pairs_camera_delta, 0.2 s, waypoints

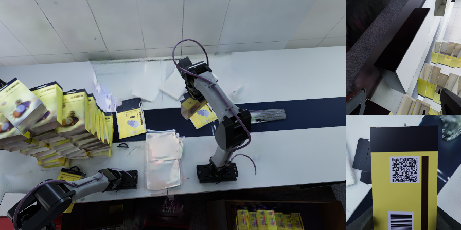R 136 -96 863, 33 18 93, 65 66 -36, 44. L -601 464 776, -77 -19 61, -42 -56 -71, 74. Camera 968, -1 -46 -89

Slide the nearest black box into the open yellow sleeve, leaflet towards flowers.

R: position x=+0 y=+0 z=+0 rotation rx=+0.3 ry=+0.1 rz=-0.1 grip=-11 | L: position x=+1 y=+17 z=+11 rotation rx=+2.8 ry=-12.6 rz=+3.5 grip=+1
